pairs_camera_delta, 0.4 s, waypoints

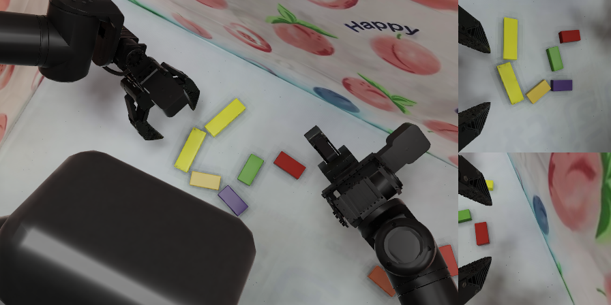R 185 1 1052, -4 -26 97, 64 74 22, 81. L -101 -56 1131, 31 48 82, -73 67 -12, 79. Camera 1168, 0 -17 -99

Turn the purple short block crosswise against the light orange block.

R: position x=+0 y=+0 z=+0 grip=-1 | L: position x=-27 y=-45 z=-25 rotation rx=-0.1 ry=+0.2 rz=-0.1 grip=+1
